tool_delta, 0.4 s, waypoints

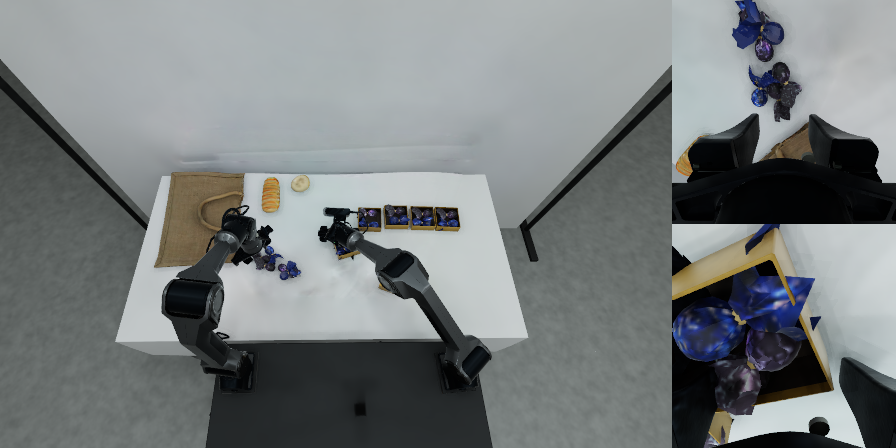R 12 1125 571, 3 91 42, -100 0 7, 83. L -245 984 442, -3 99 14, -66 8 -74, 47. Camera 1141, 0 88 48, 100 0 0

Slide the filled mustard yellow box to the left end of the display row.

R467494506498499495499 L500500500500500500501
